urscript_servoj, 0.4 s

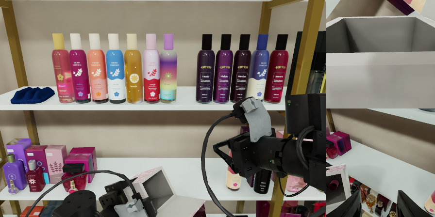R joints 7 53 65 -31 -23 -11, 295 -146 274, 82 49 -29, 53 -85 6, 37. L joints -29 76 22 51 6 55, 333 45 112, 82 -58 -4, -36 -46 -81, 82. Camera -124 -7 498, 95 -1 -32, -1 -100 0
servoj([0.1264, 0.9231, 1.1381, -0.5341, -0.3967, -0.1887]) # right
rq_move(158) # right
servoj([-0.5045, 1.3205, 0.3882, 0.8939, 0.1103, 0.9525]) # left
rq_move(42) # left

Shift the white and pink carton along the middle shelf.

servoj([-0.0105, 0.9957, 1.2734, -0.4835, -0.4475, -0.1654]) # right
rq_move(155) # right
servoj([-0.4257, 1.3909, 0.4498, 0.9148, 0.1825, 0.7434]) # left
rq_move(72) # left
